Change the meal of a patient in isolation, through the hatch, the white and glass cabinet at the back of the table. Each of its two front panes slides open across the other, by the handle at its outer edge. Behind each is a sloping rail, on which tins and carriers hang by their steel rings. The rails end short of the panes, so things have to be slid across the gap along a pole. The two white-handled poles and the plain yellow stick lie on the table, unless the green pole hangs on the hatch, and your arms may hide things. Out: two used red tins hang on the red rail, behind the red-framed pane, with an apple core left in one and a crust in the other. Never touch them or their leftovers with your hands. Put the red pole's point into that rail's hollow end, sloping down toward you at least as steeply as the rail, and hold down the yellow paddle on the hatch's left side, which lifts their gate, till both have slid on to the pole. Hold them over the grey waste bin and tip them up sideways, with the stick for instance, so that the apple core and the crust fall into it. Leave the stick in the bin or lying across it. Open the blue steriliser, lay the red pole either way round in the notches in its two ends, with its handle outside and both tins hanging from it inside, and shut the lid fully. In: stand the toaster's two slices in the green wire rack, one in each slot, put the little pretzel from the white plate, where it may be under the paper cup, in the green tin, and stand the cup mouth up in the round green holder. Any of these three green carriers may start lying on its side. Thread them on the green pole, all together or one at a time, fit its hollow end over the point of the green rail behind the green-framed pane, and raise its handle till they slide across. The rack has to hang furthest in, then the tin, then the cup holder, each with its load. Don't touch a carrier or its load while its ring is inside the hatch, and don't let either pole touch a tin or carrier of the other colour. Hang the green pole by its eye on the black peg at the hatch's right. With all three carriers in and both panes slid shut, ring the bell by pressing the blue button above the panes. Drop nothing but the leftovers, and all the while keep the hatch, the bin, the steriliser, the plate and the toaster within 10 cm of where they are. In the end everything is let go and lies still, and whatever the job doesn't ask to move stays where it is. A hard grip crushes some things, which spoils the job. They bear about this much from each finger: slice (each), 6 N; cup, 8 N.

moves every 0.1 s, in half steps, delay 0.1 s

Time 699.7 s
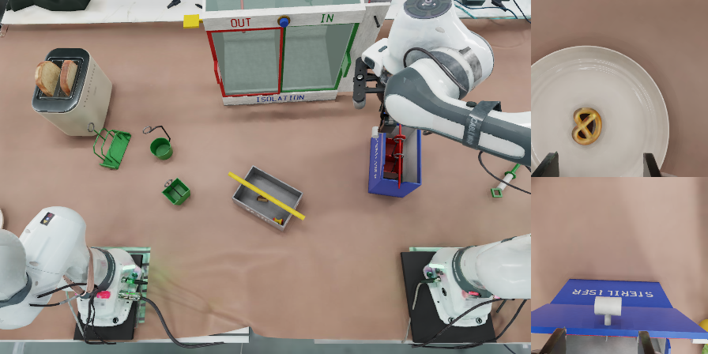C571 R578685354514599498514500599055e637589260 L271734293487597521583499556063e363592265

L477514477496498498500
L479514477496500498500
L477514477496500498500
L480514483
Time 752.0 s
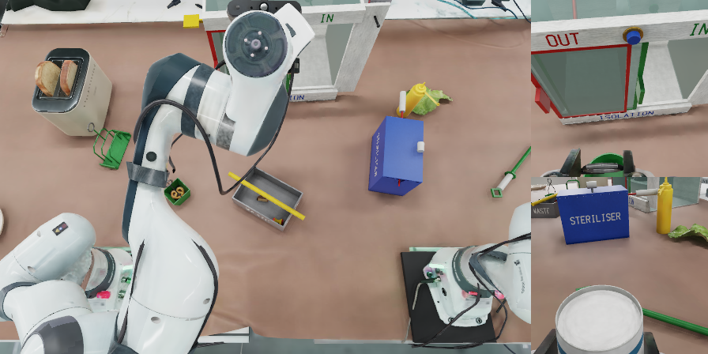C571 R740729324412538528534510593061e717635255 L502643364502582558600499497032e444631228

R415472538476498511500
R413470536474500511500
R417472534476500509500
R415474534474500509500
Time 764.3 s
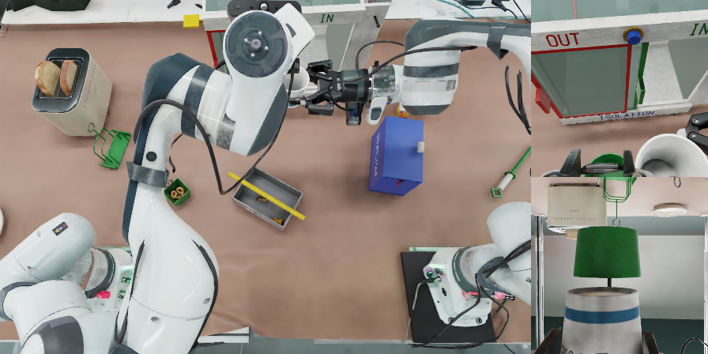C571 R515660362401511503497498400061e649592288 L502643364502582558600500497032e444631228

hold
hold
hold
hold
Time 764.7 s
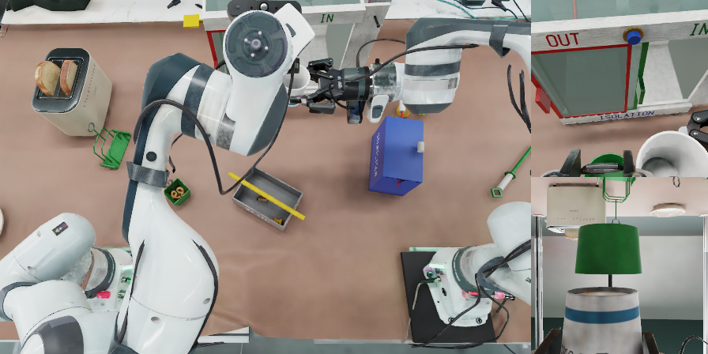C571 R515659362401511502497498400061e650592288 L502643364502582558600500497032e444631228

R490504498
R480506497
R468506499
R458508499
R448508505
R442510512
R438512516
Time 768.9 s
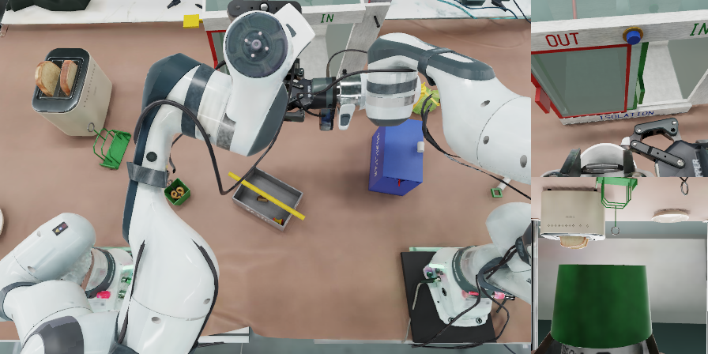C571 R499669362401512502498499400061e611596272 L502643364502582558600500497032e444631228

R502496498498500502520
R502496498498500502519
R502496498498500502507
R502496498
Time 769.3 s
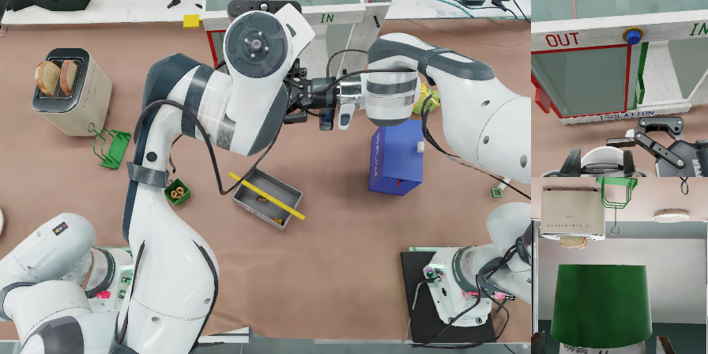C571 R499669362401512502498499400081e611596272 L502643364502582558600500497032e444631228

R502496498
hold
hold
hold
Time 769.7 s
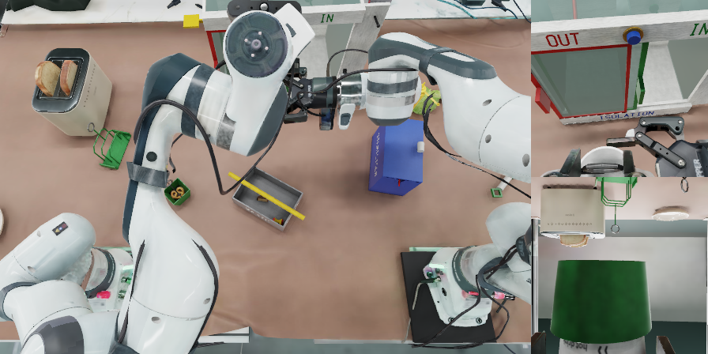C571 R499668362401511502498499400081e611595272 L502643364502582558600500497032e444631228

R502504498
R500506498
R500504498
hold
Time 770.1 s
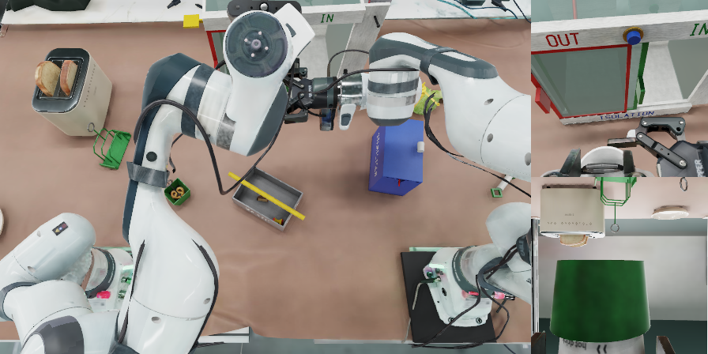C571 R499668362401511502497498400081e612595272 L502643364502582558600500497032e444631228

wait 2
R516500500
R532498501
R546496501
R556494498
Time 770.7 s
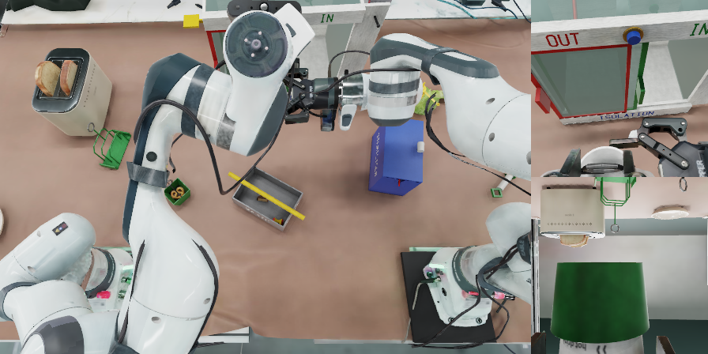C571 R500668362401510503497498400081e614595273 L502643364502582558600500497032e444631228

R574492490
R584492486
R570488484
R567482482498494506500e697508599
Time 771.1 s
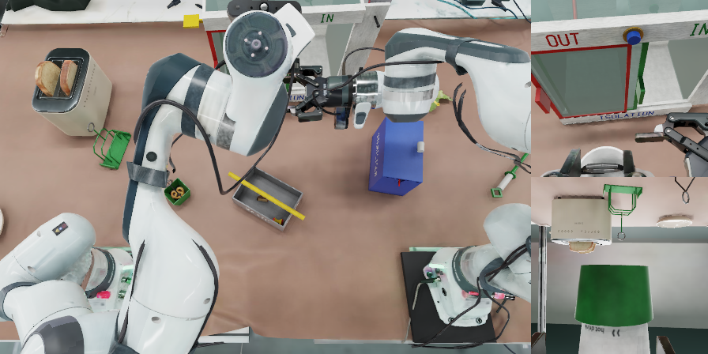C571 R509669364401514505495499400081e628592279 L502643364502582558600500497032e444631228

R575490478502490502500e674518575
R585504478504488494500
R595510481508488490500
R572508486506490492500
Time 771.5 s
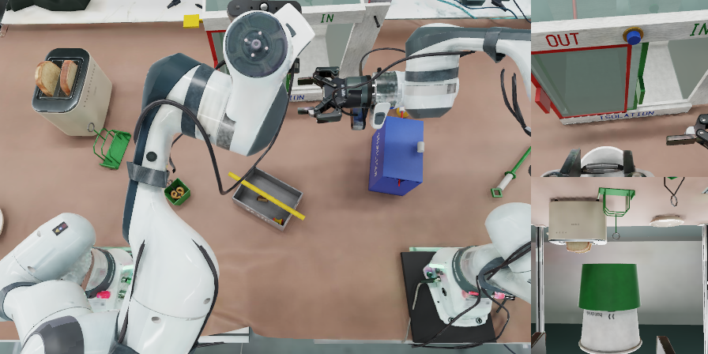C571 R521668362401514502498498400081e651593289 L502643364502582558600500497032e444631228

R572516484506490490500 L496504502500508500490
R575528482506488484500 L492510504500518500490
R585538480507488480500 L486514506500526502490
R568530486504492482500 L484516502500524502490
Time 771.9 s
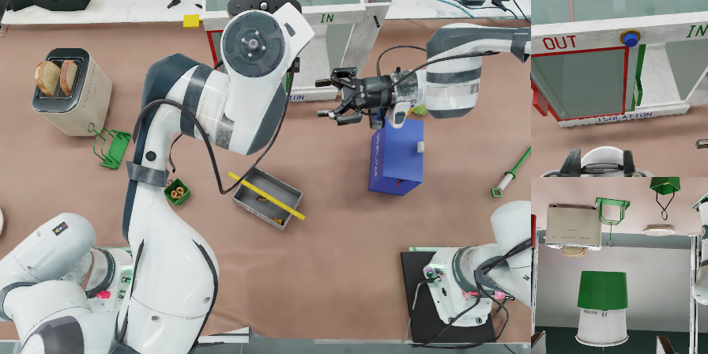C571 R532670361401517498502502400081e663595289 L502643365504581558600499494032e444631228

R572530486504492484500 L482520496498528502490
R576532484504490482500 L484520490496532500490
R588538484505488480500 L484522490496536500490
R570528488502492484500 L486520488494530500490
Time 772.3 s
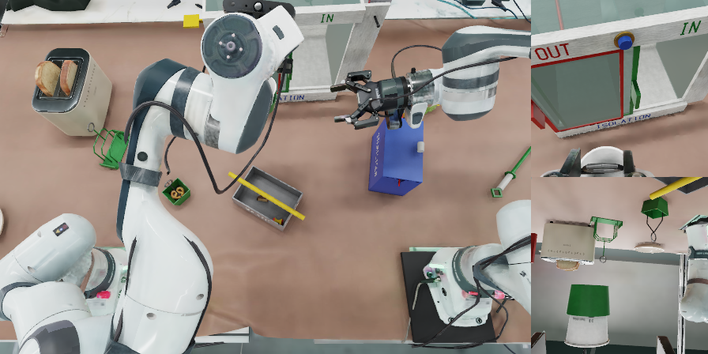C571 R543675360403524495506505400081e670596286 L499644367509580559599501484032e442630227

R572528484502490484500 L488522488494530498490
R577530480502488484500 L490524488492534498490
R589536478503486480500e537508461 L490526490494538500490
R573528482500490484500e531506469 L492524488492532500490
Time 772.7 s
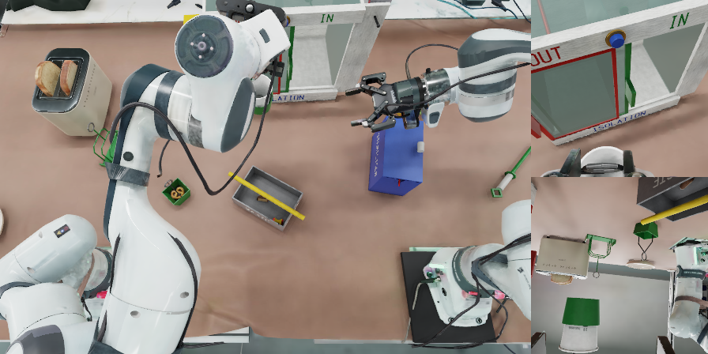C571 R554679359405530492511508401081e675597282 L497646368516580558596501472032e440628225

R575528482500490484500 L492526488492532500490
R577530480502490484500 L496526486492534498490
R589536478503488480500 L494528488494538498490
R573530482500490484500 L496526486494532498490
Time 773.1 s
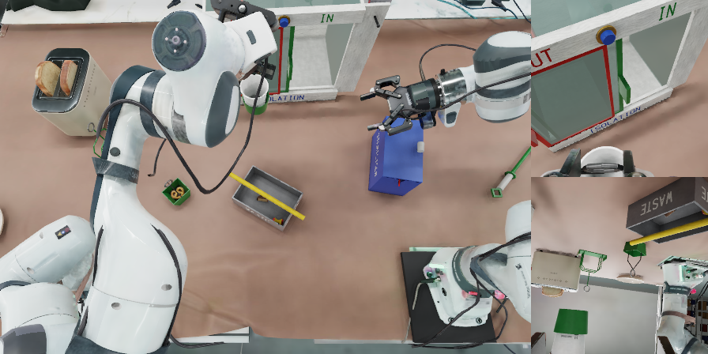C571 R565683357408536489516510402081e679598277 L495647369522580556592502461032e437624225

R575530482500490482500 L496528486492532500490
R579534482503490480500 L498528484492534500490
R589538480503488478500 L498528486494538500490
R572532484500492482500 L500526486494532498490
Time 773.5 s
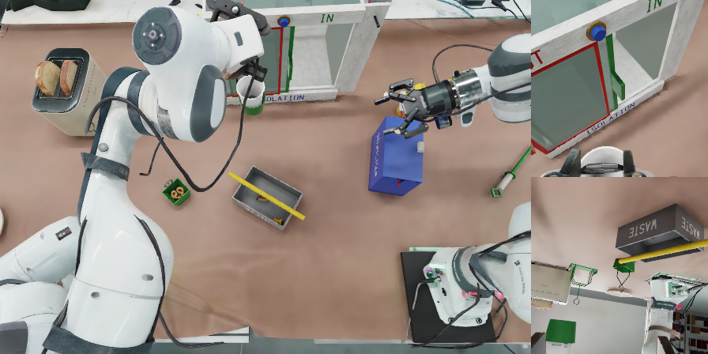C571 R576687356411542486521512403081e681598273 L493649369528581552587502450032e433620225

R576532484500492482500 L500528486494534498490e444440516
R583536482501490480500 L502528484494536498490e441438520
R593540481503488478500 L502530484492540498490
R576534484500492482500e507502478 L506528482492534498490
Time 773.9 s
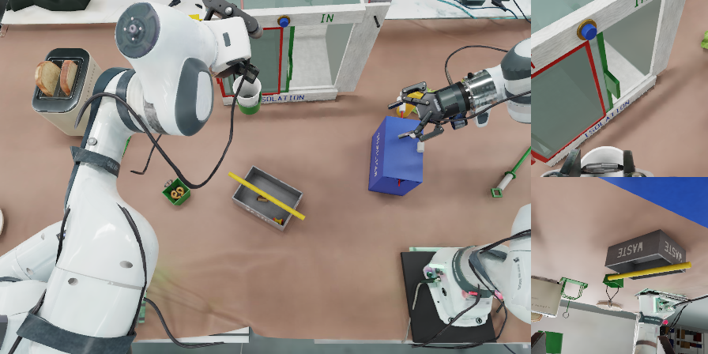C571 R586691354414548484525513404081e681598269 L490651370534580549580503440032e429616227

R580536484501492480500e507502478 L504530484492534498490
R585538482501490480500 L506530486494536498490
R595542481503488478500 L504530486494540498490
R580532486500492482500 L508528484494534498490
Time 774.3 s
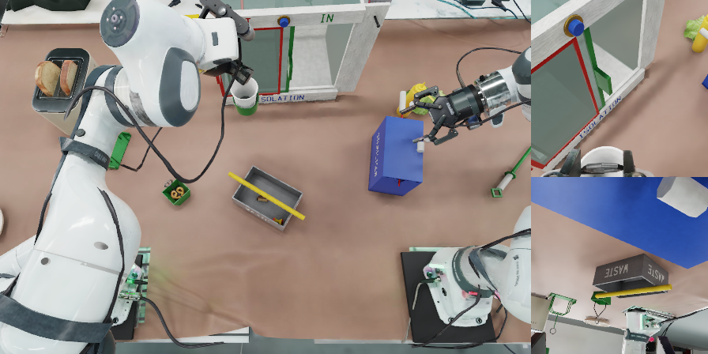C571 R596695353418554482529513405081e682598266 L489652371538581544573503432032e426611229

R584532488502492482500 L508528484494534498490
R590534488504488482500 L508528484494536498490
R600538487505486480500 L508530484494540498490
R584532490504488482500 L510528484494534496490
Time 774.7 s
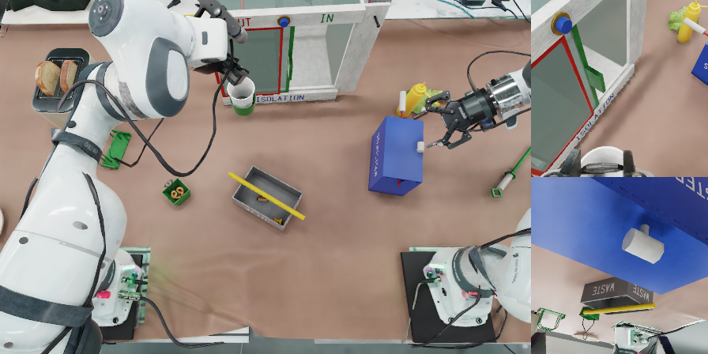C571 R607699351423560480534513407081e682598263 L486654372543581538563503422032e422607233

R590534492505490480500 L510530482492534496490
R596538491505488478500 L510530482492536496490
R606544489505486476500 L509530480494540498490
R590538490503488480500 L513528478492536498490
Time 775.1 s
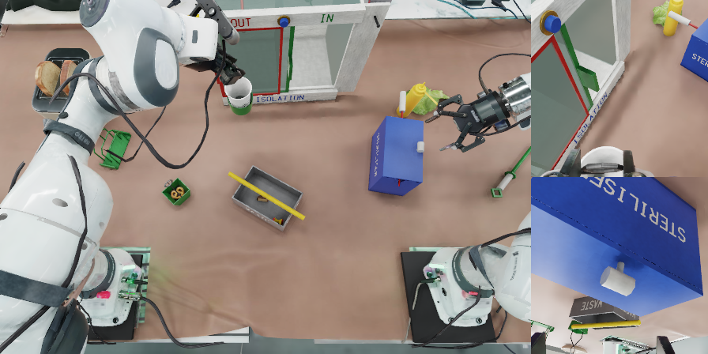C571 R618703350427565480538514409081e683598261 L484656373548581533553503415032e419603237

R596540491501488478468 L513528478492536498490
R602544489501486474468 L513530478492538498490
R614550489503486472469e478488513 L511530478492542498490
R598544491501488474484e478488515 L513526478492536498490
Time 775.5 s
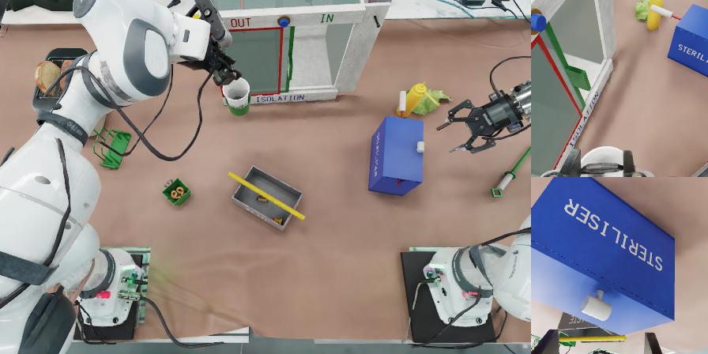C571 R628706349431569479542516411057e683599259 L482658373551581527543503410032e415600241

R602546489499488474500 L511524480492536498490
R608546487499486474500 L510524482494538500490
R620550485501484470500 L508524482494542500490
R604544487499486472500 L510520482494536502490e450470561
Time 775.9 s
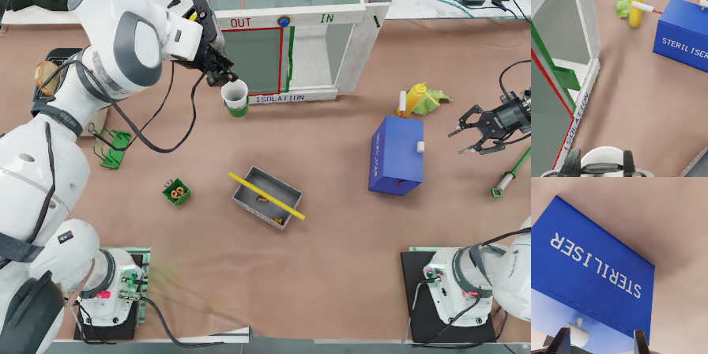C571 R639710348436574479546516413049e684599258 L481661373555581521532503405032e412598245

R608544485499486472500 L508520484494538502490
R613548483499486470500 L508520486494540502490
R625552481499484468500 L508524486492544502490
R609544483497488472500 L510522484492538502490
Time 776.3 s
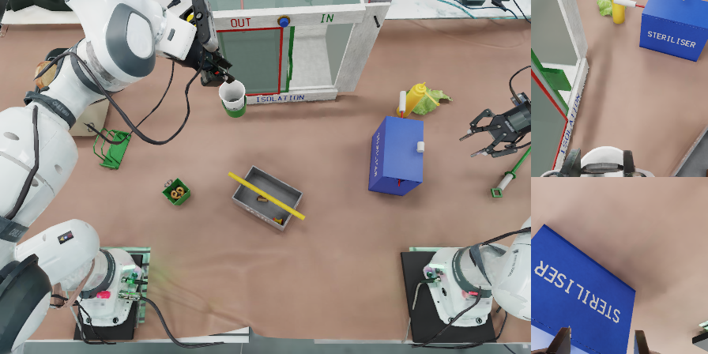C571 R649714347441578480551516415049e683599258 L479662374557581514520503402032e408595250

R612544485497488470500 L510520486492540500490
R618546485499486468500 L508520488494540500490
R629550484499486466500e461480539 L504520488494544502490
R610544487499488470500 L506518490494538502490
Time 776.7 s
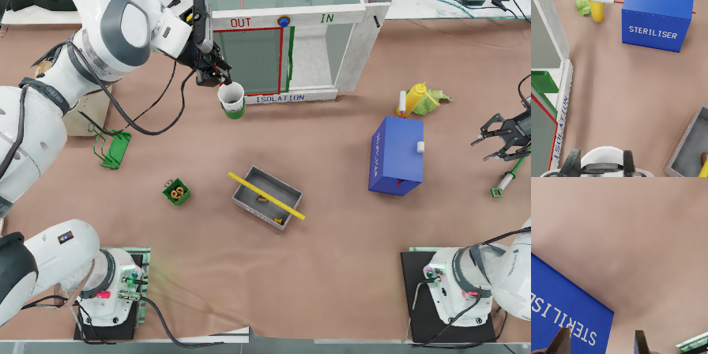C571 R660719345447582479555515418049e682598259 L478665374558581506507502400032e404593257

R612544487499488470500 L504518492494538500490
R616544487501486468500 L504518492496540500490
R626546487501484466500 L502520492496544500490
R608538489499486468500 L506516490496538502490
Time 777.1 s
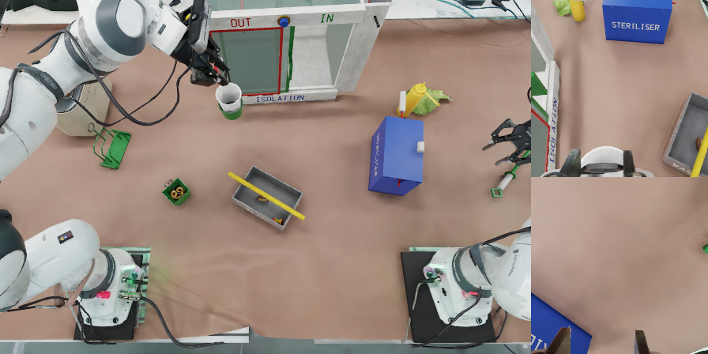C571 R671723344453586480559514420049e682598260 L476666375558582499495502400032e400592263

R610538489497486468500 L506516490494538500490
R618538487497486466500 L506518490496540500490
R630542486499484464500 L506520492496544500490
R612532487497486468500 L508516492496538500490
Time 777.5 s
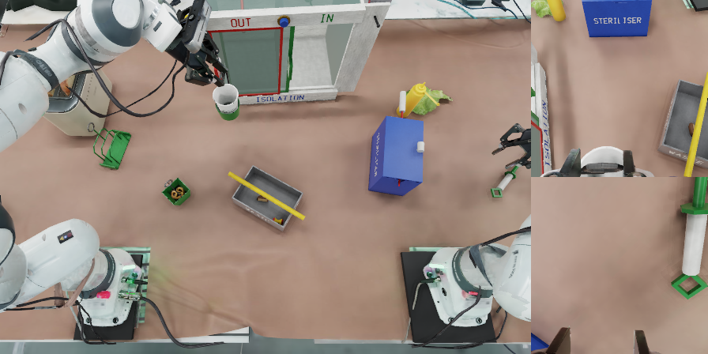C571 R682729343459589481563512423049e682598262 L473668375557582492483502402032e396591270

R610528485497486468500 L510514492494538498490
R608524487497486468500 L510512492496536498490
R608522487499488468500 L508512490496536498490
R600518487497488472500 L510512490496534500490
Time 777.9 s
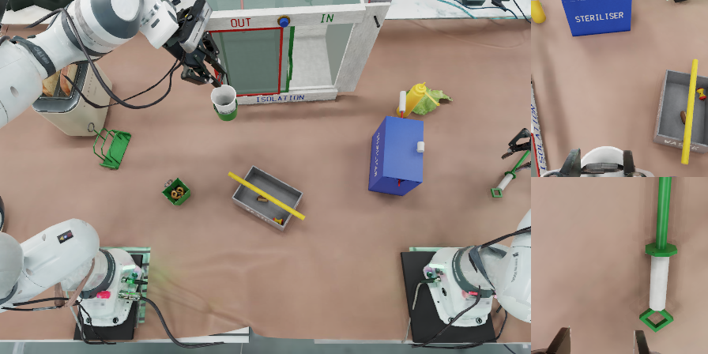C571 R693733342466592482566510426049e682598264 L472670376555582485472501404032e391592277

R590512486497490474500 L510510490496532500490
R574506488497490476500 L514508488496528498490
R558500492497492478500 L512510490498534498490
R548496491495492480500 L506514490498540498490
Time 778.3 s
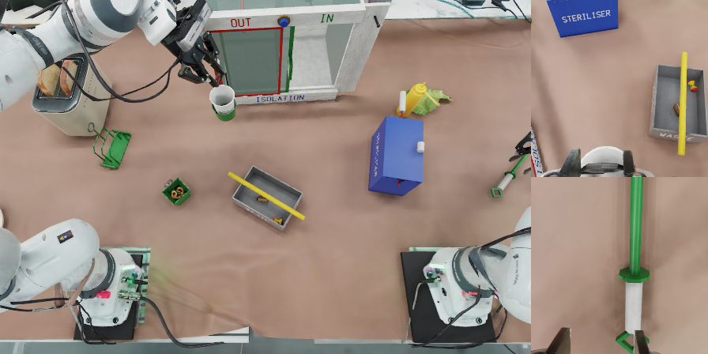C571 R700736341470594483568508427049e684599265 L470671377554582480464501407032e388593282

R544496491495494480500 L506516490498542500490
R544496491494494482500 L512512492496536498490
R544496491494494482500 L514512492496536496490
R538494491494496484500 L514514492496538496490
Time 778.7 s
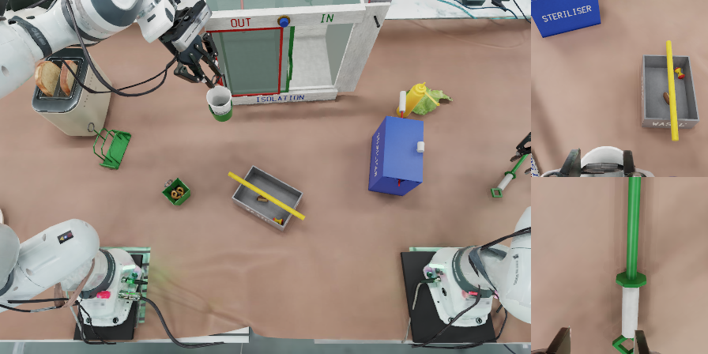C571 R701736341472594483569507428049e684599265 L468673377550583475454501411032e385594287

R528494491494496486500 L510516492496540498490
R518496492494498490500 L510514494496538498490
R508498494496500494500 L514512494496530498490
R502500496 L516508494498522498490
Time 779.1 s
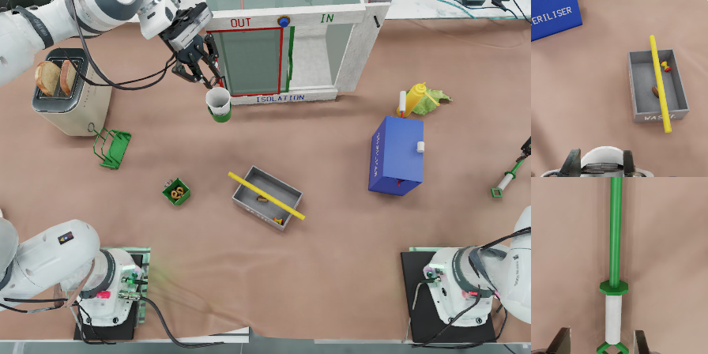C571 R706736341479596480571501429049e681597268 L467675377547582468444500417032e382596293

L516508492498518498490
R494504500 L514506490500516500490
R492504500 L514506488500516500490
R492504502 L514506488500516500490
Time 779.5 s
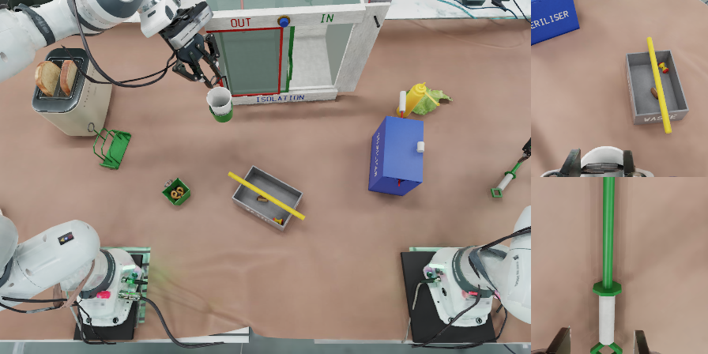C571 R707735340481596479571498430049e679597269 L467675377547582466442500419032e380597296

R490504502 L512506492500514500490
R490504502 L510504496498510500490
R490504502 L506502500
R492502504
